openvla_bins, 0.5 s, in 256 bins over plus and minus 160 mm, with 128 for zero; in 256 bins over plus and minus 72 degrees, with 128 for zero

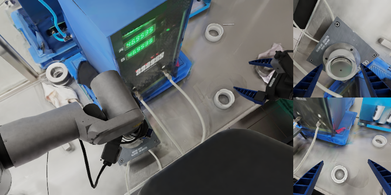R 312 -66 744, -66 -23 71, 57 -78 28, 102. L -55 103 737, 0 34 94, -94 -32 11, 86. Camera 860, 0 -34 -94

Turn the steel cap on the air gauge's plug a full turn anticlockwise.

128 128 128 128 128 128 255 128 131 136 128 128 128 214
